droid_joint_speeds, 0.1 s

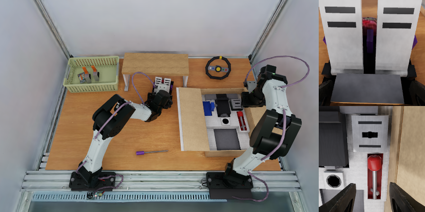R joints -20 95 79 -65 -3 -21, 319 -407 134, 16 1 -99, 2 -100 -1, 39. L joints -43 127 68 22 -27 -19, 449 -2 22, 83 -14 -54, -17 -99 0, 83. Camera -167 3 961, 50 0 -86, 0 -100 0

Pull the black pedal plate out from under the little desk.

[0.00, 0.00, 0.00, 0.00, 0.00, 0.00, 0.58, 0.00, 0.00, 0.00, 0.00, 0.00, 0.00, 0.09]
